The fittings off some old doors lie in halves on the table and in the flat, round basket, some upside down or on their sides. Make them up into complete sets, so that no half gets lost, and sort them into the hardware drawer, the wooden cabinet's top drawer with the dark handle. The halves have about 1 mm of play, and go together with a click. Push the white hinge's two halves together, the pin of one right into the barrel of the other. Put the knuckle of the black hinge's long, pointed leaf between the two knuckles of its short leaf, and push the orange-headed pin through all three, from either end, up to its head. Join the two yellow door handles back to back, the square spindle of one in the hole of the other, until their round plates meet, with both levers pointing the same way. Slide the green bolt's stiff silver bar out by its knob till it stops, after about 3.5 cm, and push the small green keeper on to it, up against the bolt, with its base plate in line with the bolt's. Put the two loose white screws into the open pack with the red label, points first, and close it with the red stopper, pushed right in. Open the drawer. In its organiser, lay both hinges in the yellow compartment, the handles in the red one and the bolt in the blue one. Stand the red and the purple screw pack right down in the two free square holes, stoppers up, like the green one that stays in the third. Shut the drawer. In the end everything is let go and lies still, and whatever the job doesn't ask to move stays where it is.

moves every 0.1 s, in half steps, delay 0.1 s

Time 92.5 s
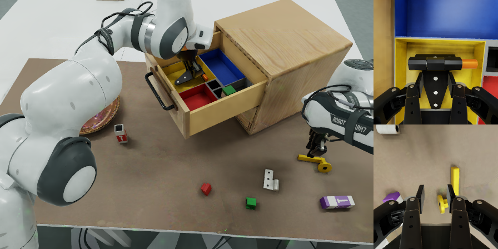C556 R608693355500599485524515596034e604582254 L502665419515597520552510415043e433603301

R548540527480494504500 L473510479502506507490
R541538523480494504500 L475510480502506507490
R535532518482494503500 L478508483502506507490
R528526514483496504500 L479508484502504507490
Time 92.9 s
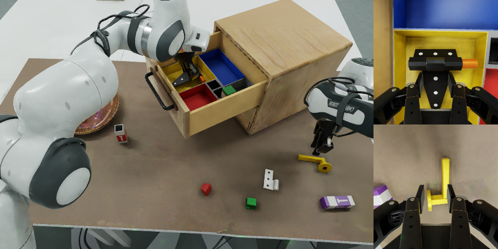C556 R614699359497598480521521596034e598583265 L500665418514597520552510415043e432601299

R522522509485496502500 L481506486500504506490
R516518506486498504500 L482506487502504504490
R513518503486498504500 L484506488502504504490
R511516502486498504500 L485504490502506504490
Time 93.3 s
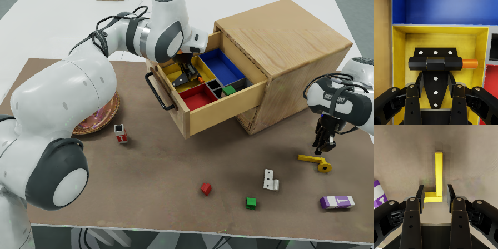C556 R617701361496597476519524595034e594585272 L499666417514597521552510415043e431600298

R510516501486498504500 L487504488500506506490
R508516499489498504500 L487504488500506506490
R504512498490500502500 L490504491502504504490
R501508496490500502500 L490502494
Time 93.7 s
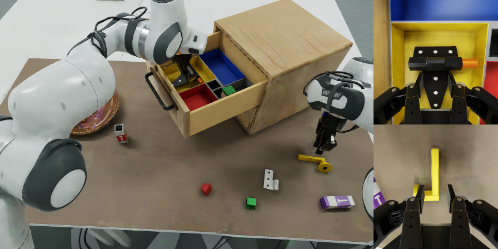C556 R619703362495597474518526595034e592586276 L498666416514597520551511415043e430600297

R497504495490500502500 L493502496
R495502493492500503500 L493502499
R494500492493500502500 L494502500
R494500492493500502500 L496500502
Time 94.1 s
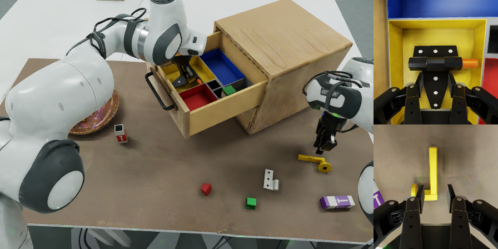C556 R620704362495596473517527595034e591587277 L498666415514597520550511414043e430599297

R495502493493500502500 L496500502
R497502497
hold
hold
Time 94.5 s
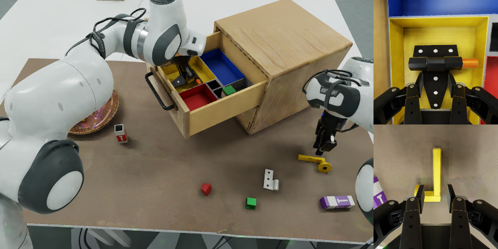C556 R619704362494595470517530594034e591587278 L497666416513597521550512414043e430599296

hold
hold
hold
hold
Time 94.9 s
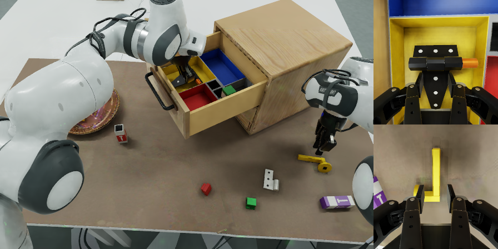C556 R619704362495595470517530594034e591587279 L497666416513597521550512414043e430599296

hold
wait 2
L501500501500500500514
L501500501500500500513
L501500501500500500513
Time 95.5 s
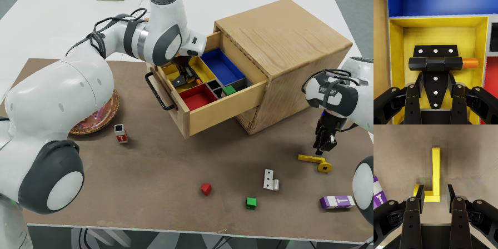C556 R619704362495595470517530594034e591587279 L497666416513597521550512414050e430599296

L500500500500500500506
hold
hold
hold
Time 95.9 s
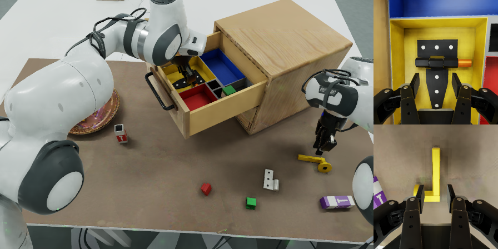C556 R619704362495595470517530594034e591587279 L497666416513597521550512414056e430598296

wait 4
L497488497
L497472495
L492442488
L488414481
L483392474496498502500
L480380471495496503500
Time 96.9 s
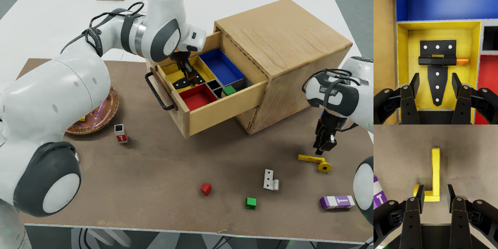C556 R619704362494595470517530594034e591587279 L496657414513597522550513414056e429597294

L463374475492486503500
L449374479489476506500
L431398487489470506500
L423420493489470506500
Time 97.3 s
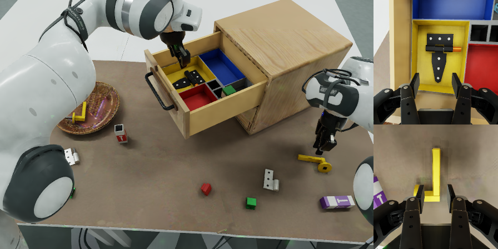C556 R619704362494595470517530594034e591587279 L489639411509597521556512418056e428595292

L420440496489470506500
L413462498488470505492
L411474498490470505492
L408484498490472505492
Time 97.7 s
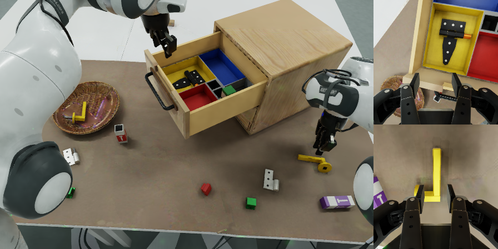C556 R619704362494595470517530594034e591587279 L476631411504598518566511426049e426595293

L433490494492478503500
L433498491492480503500
L427506489492478503500
L416514487490474505500
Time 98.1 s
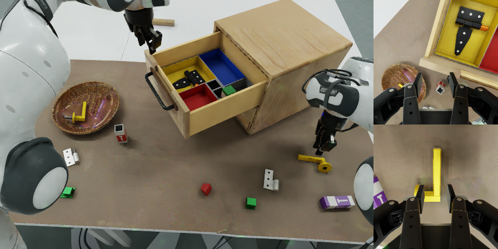C556 R619704362494595470517530594034e591587279 L465631412500599516573511433048e423595293

L434512484492480503500
L432520483492480503492
L429526480493478505492
L420534482492474506493
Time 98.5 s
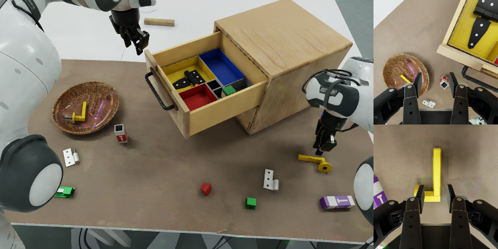C556 R619704362494595470517530594034e591587279 L453634413496599513579511440041e421594292

L440526484495480503500
L440532487496480502500
L438538488497478503500
L430546491498474506500
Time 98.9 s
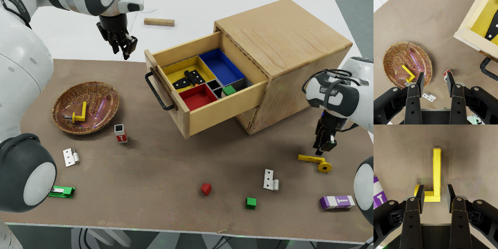C556 R619704362494595470517530594034e591587279 L443639412492599510585512448041e419593291

L447534493499480504500
L449538495500480503494
L446544495500478503494
L436552494500476506494
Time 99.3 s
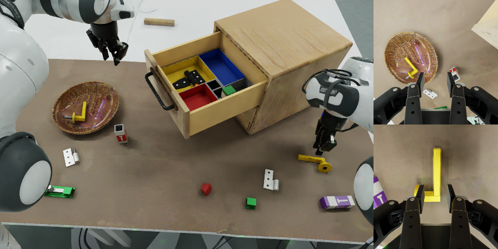C556 R619704362494595470517530594034e591587279 L433646412488599507589514457035e417592290

L451540494500480503500
L451544494500480503500
L451548494502478504500
L442558496502476507500
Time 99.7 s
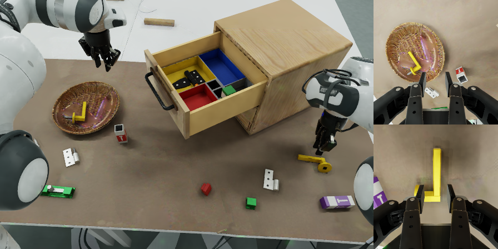C556 R619704362494595470517530594034e591587279 L424653412484599505592516465035e416592290

L456544496502480504500
L456548496502480504500
L454552497503478505500
L448562499503476505500
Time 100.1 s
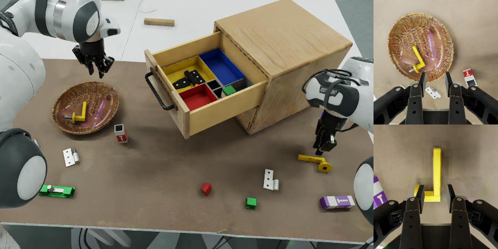C556 R619704362494595470517530594034e591587279 L416661412480598503595520474035e415592290

L462548501502482504500
L462554501502480504500
L459560507503478505500
L452572509503474508500
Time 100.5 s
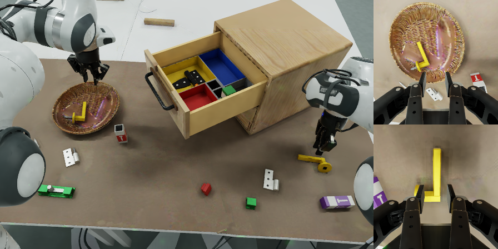C556 R619704362494595470517530594034e591587279 L409670411478597500596522483035e414592291

L464558511503480505500
L464562511503480505500
L464566511503478508500
L457576510505476510500
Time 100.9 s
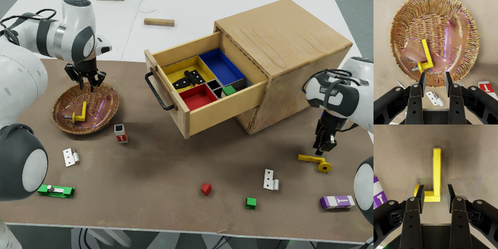C556 R619704362494595470517530594034e591587279 L402679411474597498596526493035e414593293

L468560512505482507500
L471562512505482507500
L474558512505480507500
L475558510505480507500
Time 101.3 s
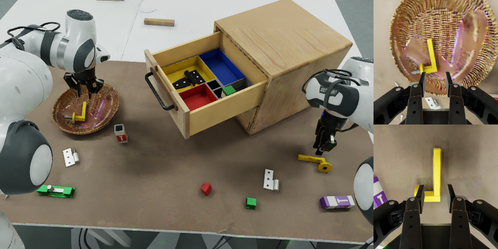C556 R619704362494595470517530594034e591587279 L397689410471595497596530502035e415595296

L477554511503482505500
L481548512503486505500
L488530513504490504500
L491524513504490504500
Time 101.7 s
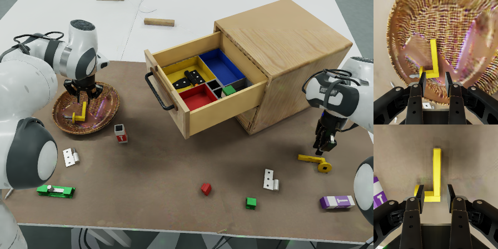C556 R619704362494595470517530594034e591587279 L394697410468595495594532508035e415597299

L492520512504490504500
L494520510503492503500
L494522510503492503500
L495522512503492503500
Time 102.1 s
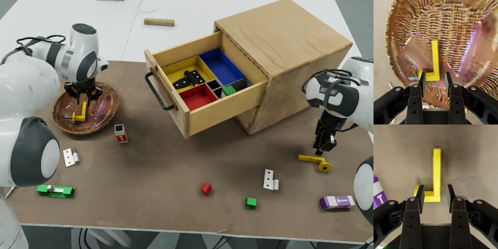C556 R619704362494595470517530594034e591587279 L393699410467594494594533510035e415598300

L494522513504492504500
L494520513504492504500
L495516512504494501500
L498510511
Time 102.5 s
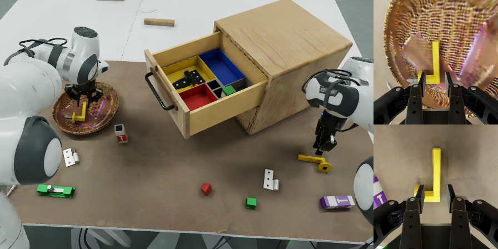C556 R619704362494595470517530594034e591587279 L392702410466594493593534513035e415598301

L501506511
L502504510
L502502510
L502504510
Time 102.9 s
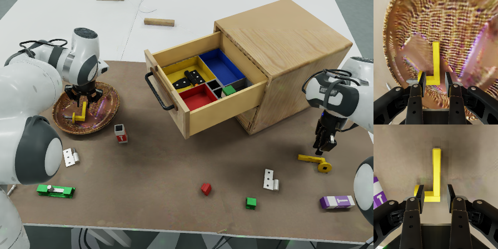C556 R619704362494595470517530594034e591587279 L392702411466594494593534513035e416599301

L502504510
L502504507
L500502506
L502500504
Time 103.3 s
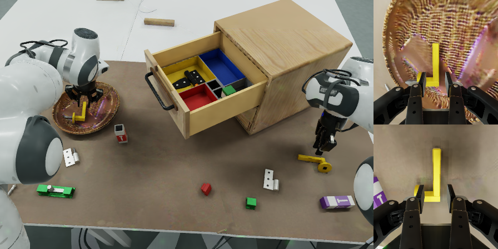C556 R619704362494595470517530594034e591587279 L392703411466594494593534515035e416599302

L502498504
L502498504
L502498504
L502498504
hold
